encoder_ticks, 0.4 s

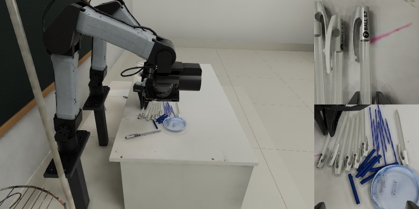R joints 0 98 76 -68 -46 -91, 305 -71 152, -1 72 -69, 100 0 0, 60. L joints -1 99 48 -47 34 104, 229 90 16, -14 -55 -82, -97 23 1, 12. Camera 296 -754 519, -1 86 -50, 100 1 1
2046,3165,2910,1271,1527,1016,60,2031,3178,2597,1508,2432,3233,12

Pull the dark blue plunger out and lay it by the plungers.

2046,3165,2910,1271,1527,1016,60,2031,3177,2602,1499,2431,3238,11
